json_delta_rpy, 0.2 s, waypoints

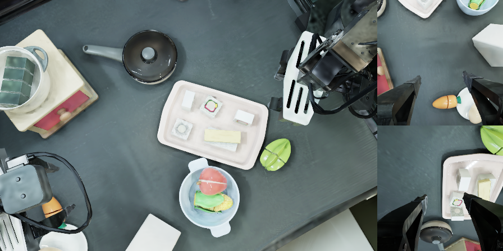R -41 -221 118, 10 9 -99, -70 71 -1, 48. L -21 193 179, -4 -53 -84, -100 8 0, 59. Camera -113 7 723, 15 -8 -98, -48 -88 0

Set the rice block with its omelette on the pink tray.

{"right": {"position": {"x": -1.9, "y": -3.5, "z": 2.0}, "rotation": {"roll": -0.3, "pitch": 0.2, "yaw": 0.0}, "grip": 0.82}, "left": {"position": {"x": 0.4, "y": 0.4, "z": -0.6}, "rotation": {"roll": -0.1, "pitch": 0.0, "yaw": 0.0}}}
